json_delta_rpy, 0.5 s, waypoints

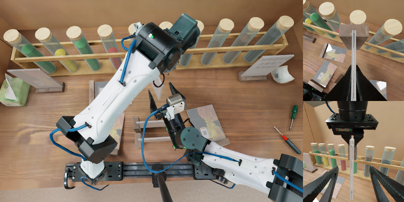R 266 -7 267, 93 34 10, 35 -94 0, 71. L 359 32 306, 52 22 -83, 36 -93 -2, 6. Camera 62 27 786, 31 -1 -95, -2 -100 0

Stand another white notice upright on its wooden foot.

{"right": {"position": {"x": 18.3, "y": 13.5, "z": -1.7}, "rotation": {"roll": 1.1, "pitch": 0.7, "yaw": 1.3}, "grip": 0.77}, "left": {"position": {"x": -0.2, "y": -0.4, "z": -0.2}, "rotation": {"roll": 0.0, "pitch": 0.0, "yaw": -0.1}, "grip": 0.00}}
